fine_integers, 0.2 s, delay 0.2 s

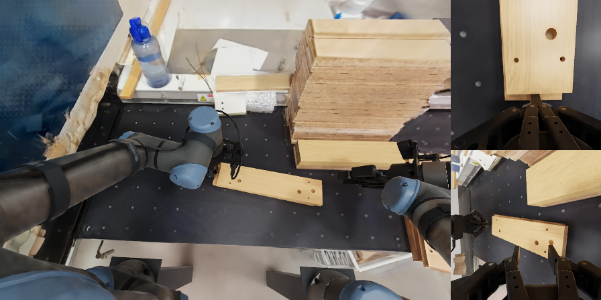R 321 -337 155, 23 70 -67, -3 -68 -73, 42. L 378 61 40, -1 -5 -100, -99 16 0, 0. Camera 78 4 742, 48 4 -87, 5 -100 -1
32110,-33698,15511,-23146,1536,-2596,4248,37829,6067,4021,20088,-23615,495,0

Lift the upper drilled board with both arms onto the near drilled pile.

32117,-33701,15398,-23145,1522,-2588,4223,37741,5598,4060,20099,-23592,502,4
